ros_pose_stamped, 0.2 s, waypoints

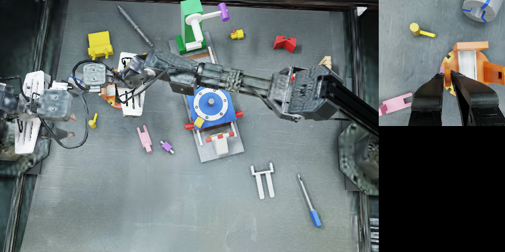R 104 193 59, -7 50 -87, 99 13 0, 7. L -12 254 221, 0 -50 -87, 100 2 -1, 25. Camera -184 7 948, 25 1 -97, 5 -100 1
right_pose: {position: {x: 0.1041, y: 0.1930, z: 0.0588}, orientation: {x: -0.638, y: -0.725, z: -0.171, w: 0.195}}
right_gripper: {position: 0.0065}
left_pose: {position: {x: -0.0118, y: 0.2541, z: 0.2206}, orientation: {x: 0.677, y: 0.690, z: -0.182, w: 0.181}}
left_gripper: {position: 0.0249}

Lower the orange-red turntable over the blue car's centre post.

right_pose: {position: {x: 0.1041, y: 0.1932, z: 0.0624}, orientation: {x: -0.637, y: -0.726, z: -0.172, w: 0.196}}
right_gripper: {position: 0.0000}
left_pose: {position: {x: -0.0132, y: 0.2535, z: 0.2186}, orientation: {x: 0.679, y: 0.690, z: -0.179, w: 0.177}}
left_gripper: {position: 0.0241}
